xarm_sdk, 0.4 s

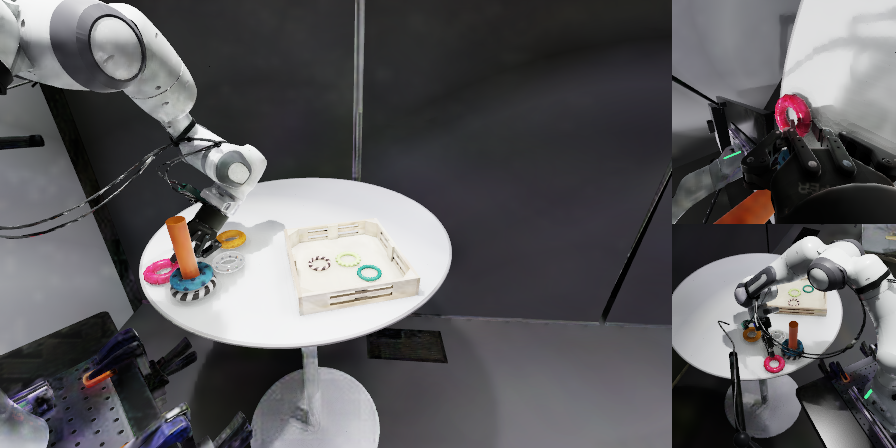R 379 309 28, -74 5 -67, 67 -6 -74, 35. Camera 183 -488 530, 60 64 -49, 72 -69 -1
arm.set_servo_cartesian([379.2, 309.0, 28.1, -132.4, 0.6, 85.9])
arm.set_gripper_position(338)

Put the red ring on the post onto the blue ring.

arm.set_servo_cartesian([377.0, 310.6, 23.0, -133.4, -0.2, 85.6])
arm.set_gripper_position(342)
